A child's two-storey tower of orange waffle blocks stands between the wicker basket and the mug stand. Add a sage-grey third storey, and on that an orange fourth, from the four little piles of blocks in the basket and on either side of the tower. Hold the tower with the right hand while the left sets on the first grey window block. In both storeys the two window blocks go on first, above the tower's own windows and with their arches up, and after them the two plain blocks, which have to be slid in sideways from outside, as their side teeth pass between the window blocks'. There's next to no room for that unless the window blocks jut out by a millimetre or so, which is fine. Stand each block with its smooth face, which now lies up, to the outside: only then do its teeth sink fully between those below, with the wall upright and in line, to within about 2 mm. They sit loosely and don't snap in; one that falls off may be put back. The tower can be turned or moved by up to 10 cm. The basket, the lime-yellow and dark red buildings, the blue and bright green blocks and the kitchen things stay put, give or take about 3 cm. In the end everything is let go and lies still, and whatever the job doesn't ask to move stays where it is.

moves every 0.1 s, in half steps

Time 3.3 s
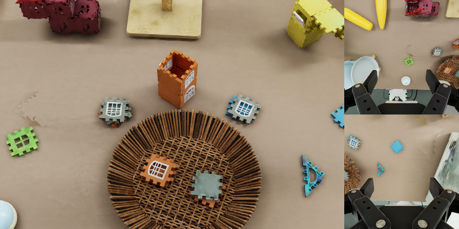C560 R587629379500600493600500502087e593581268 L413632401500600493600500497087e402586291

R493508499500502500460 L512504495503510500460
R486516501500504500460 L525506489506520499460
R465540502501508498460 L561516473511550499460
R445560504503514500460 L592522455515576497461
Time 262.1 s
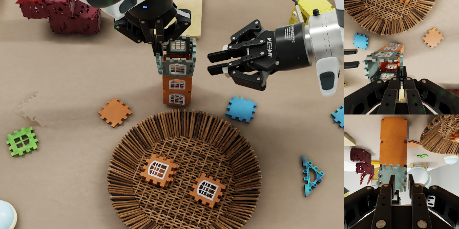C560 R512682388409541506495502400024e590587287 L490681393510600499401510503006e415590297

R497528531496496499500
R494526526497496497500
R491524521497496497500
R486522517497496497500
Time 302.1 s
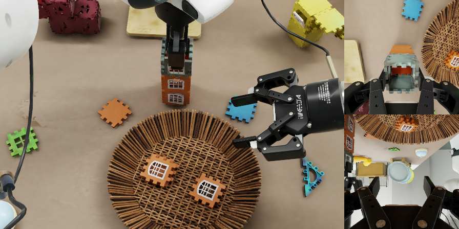C560 R518671351409542504496500400072e588580247 L498684392499600500494500400054e424595301

hold
hold
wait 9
L500502500500500500526
L500502500500500500526
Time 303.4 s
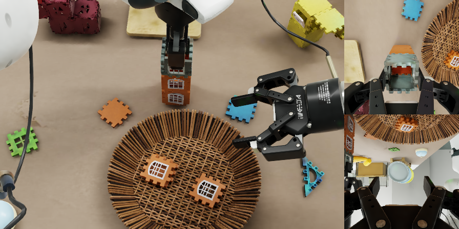C560 R518671351409542503496500400072e588580247 L498684392499600500494500400061e424595301

L500502500500500500525
L500502500500500500512
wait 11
R498502499508496494500 L500490500
R497504497516492490500 L500482500
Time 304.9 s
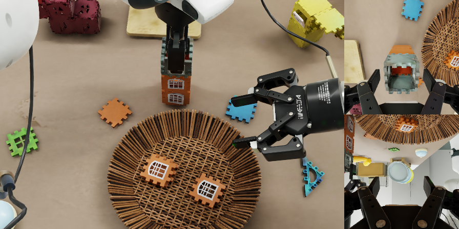C560 R518671351409542503497501400072e588580247 L498684392499600500494500400079e424595301

R495512493539478478500 L500454500
R492520491559468466500 L500428500
R491528489580452454500 L496388499500498500500
R489532485593440445500 L494362495500496500500
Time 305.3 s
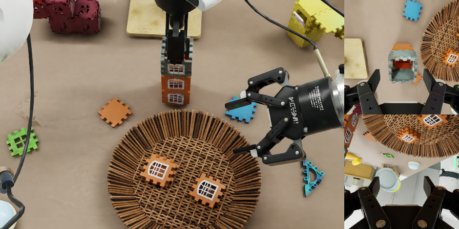C560 R517674349416554500517526405072e587580245 L498676393499600500495500400079e424594300

R487532484597428443500 L468344489500476497500
R489530485598422441500 L443338484500456497500
R490530487593412445500 L396348478500422497500
R492530488589406444500 L358362473498398499500
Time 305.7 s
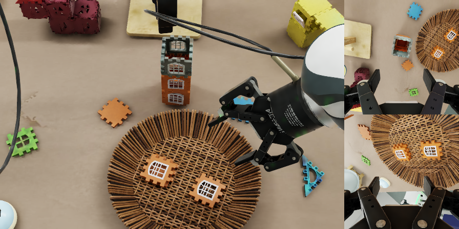C560 R515680345435576498562552441072e586581241 L489653391500600500519500402079e420590294

R492530488580400444500 L329396467498378499500
R491530489573396446500 L317428460498368499500
R489530491565390447500 L334464455500362500500
R487530494558384449500 L355488452500360500500
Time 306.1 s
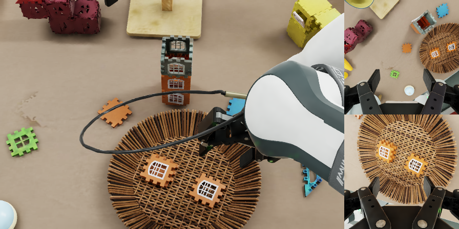C560 R515684341460592498592540500072e584581240 L464641389499600500576500435079e411584284

R483532496547380450500 L401502456500370500500
R478534498538376451500 L437508466501378498500
R476544498527376455500 L471508478503406497500
R474552497518376460500 L489506488504428498500
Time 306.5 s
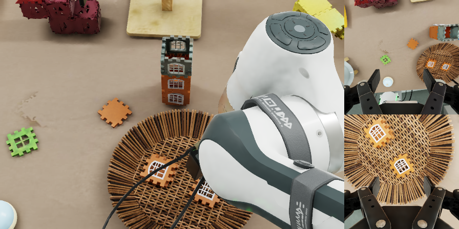C560 R514690339488599501580510559072e582581245 L454641384498600498599501486079e407581277

R475556495507390470500 L497504497505456497500
R477556496502406478500 L502502501505476497500
R480540499499434489500 L502500504505488497500
R480522502498456496500 L502498504505494497500
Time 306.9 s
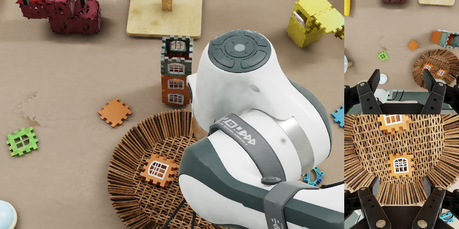C560 R514698338500600499550500587072e581581254 L453642384498600498600502500079e407581276

R481506505500474500500 L502498504505496497500
R482498503502484501500 L502498504505498497500
R485494503504488501500 L500498503505498497500
R486494501504490501500
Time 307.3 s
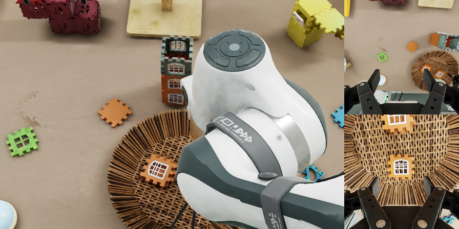C560 R513699339501600499544501590072e581581257 L453641384499600500600501501079e407581275

R486494501503492503500
R486494501502494501500
R490496502
R495498503
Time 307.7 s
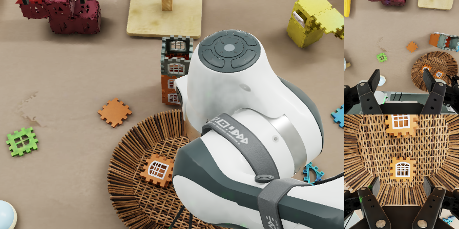C560 R511698339500600500542500591072e581581257 L453641384500600500600500501079e406581274

hold
hold
hold
hold
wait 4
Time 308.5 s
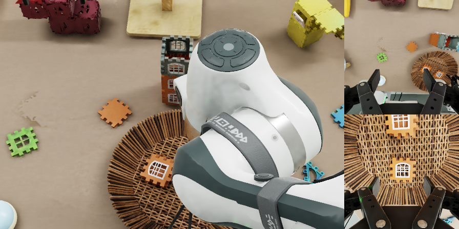C560 R511699339500600499541501591072e581581257 L453641384500600500600500501079e406581274

hold
hold
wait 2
R500510497 L502500501500500500460
R501518498 L502500501500500500460
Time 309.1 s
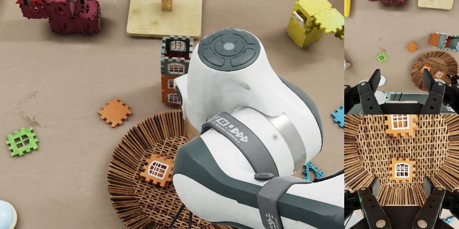C560 R511699339500600499541501591072e581581258 L453641384500600500600500501061e406581274

R501536498 L502500501500500500460
R501552498 L502500501500500500469
R503562497 L502500501500500500485
R504564495 L502498501500500500492
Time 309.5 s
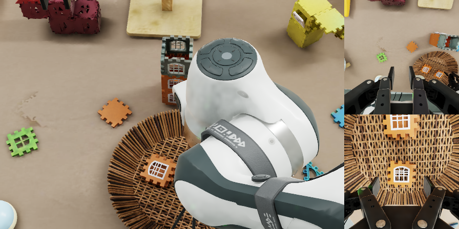C560 R511704340500600499540501592072e580581261 L453642384500600500600500501030e406581274

R502556494
R502548494
R502534494
R504524495503506500500
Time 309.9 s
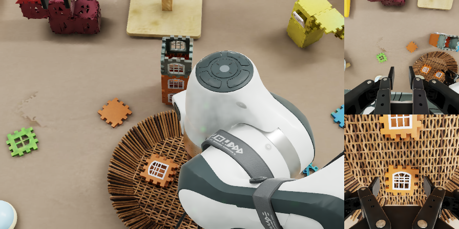C560 R511711340500600499540501592072e580582267 L454641384500600500600500501030e406581274

R504516495503506500500
R505510494503506500500
R506506492
R506506492
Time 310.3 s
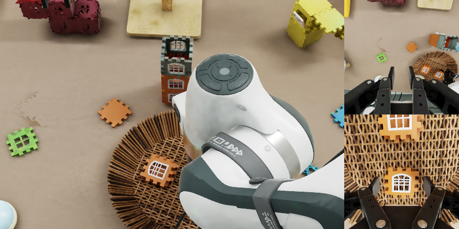C560 R511712340499600499540501592072e580582268 L454641384500600500600500501030e406581274

R508504494
R508504494
R508504494501504498460
R507502495501502498460
